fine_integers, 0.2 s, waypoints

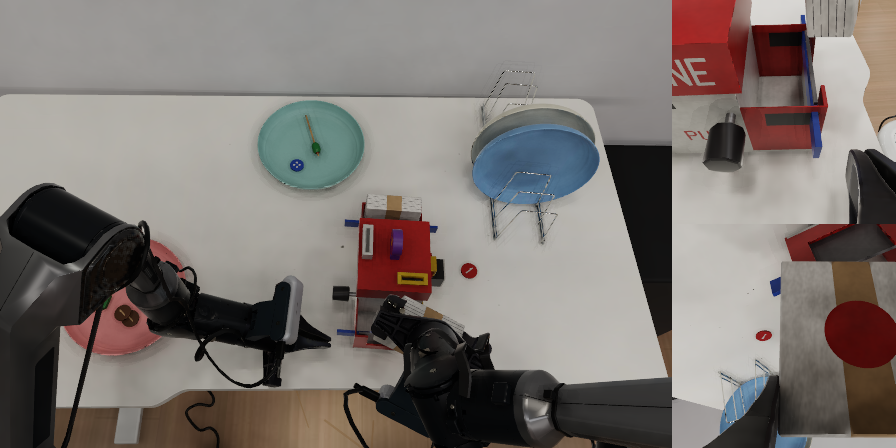R 188 -132 180, 57 -11 -82, 42 89 17, 88. L 191 4 77, -7 -84 -53, -100 8 0, 2. Camera -2 1 854, 44 -2 -90, -1 -100 2
18779,-13239,17988,6158,24531,473,8803,19100,436,7656,15331,-16572,8440,237

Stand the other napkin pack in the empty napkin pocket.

20930,-10516,18533,2267,23975,-327,8210,19106,491,7725,15335,-16609,8494,128
